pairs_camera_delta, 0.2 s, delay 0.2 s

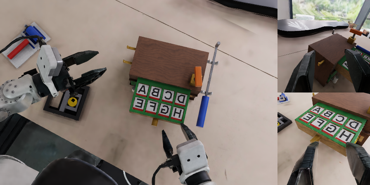R 77 87 702, -34 -76 56, 93 -35 9, 40. L -87 -62 665, 91 -39 17, 42 81 -41, 40. Camera 832, 0 -19 -98

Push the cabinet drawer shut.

R: position x=-5 y=+11 z=+15 rotation rx=-3.5 ry=+1.1 rz=-5.2 grip=+1 | L: position x=+0 y=+0 z=+0 rotation rx=-0.1 ry=+0.0 rz=+0.0 grip=+1
